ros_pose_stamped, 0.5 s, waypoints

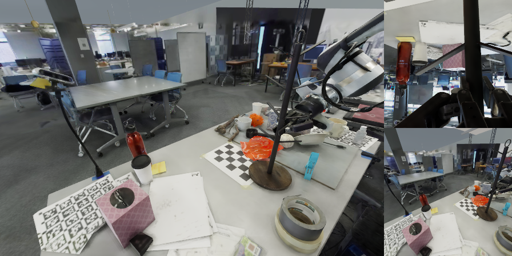R 632 -105 228, 31 83 -47, -93 36 1, 20. Camera 428 455 517, 71 -54 -46, -63 -78 -5
pose: {position: {x: 0.6319, y: -0.1052, z: 0.2280}, orientation: {x: -0.485, y: 0.707, z: 0.294, w: 0.422}}
gripper: {position: 0.0200}

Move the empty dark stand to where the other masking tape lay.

pose: {position: {x: 0.6344, y: 0.0292, z: 0.2567}, orientation: {x: -0.568, y: 0.642, z: 0.342, w: 0.386}}
gripper: {position: 0.0000}
